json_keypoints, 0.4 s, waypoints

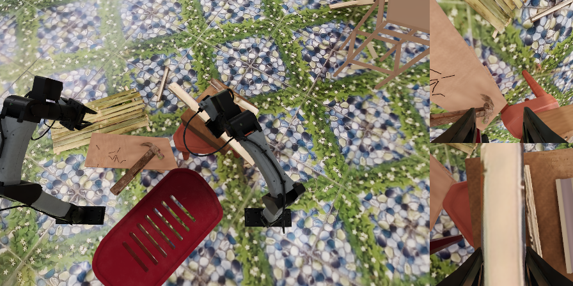R 355 -172 431, 34 38 -86, 73 -69 -2, 39. L 375 303 413, 24 -29 -93, 83 -43 35, 44. Camera 57 -181 1199, 27 0 -96, 1 -100 0
{"right": {"points": [315.1, -216.6, 534.9, 333.9, -151.3, 431.6, 376.7, -191.8, 430.7]}, "left": {"points": [346.1, 337.9, 524.1, 401.8, 289.3, 424.2, 348.4, 317.1, 401.6]}}

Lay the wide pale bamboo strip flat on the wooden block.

{"right": {"points": [319.0, -202.3, 531.3, 347.7, -149.7, 426.9, 363.2, -162.3, 426.7]}, "left": {"points": [346.0, 337.7, 524.0, 402.3, 288.9, 424.4, 348.0, 317.2, 401.3]}}
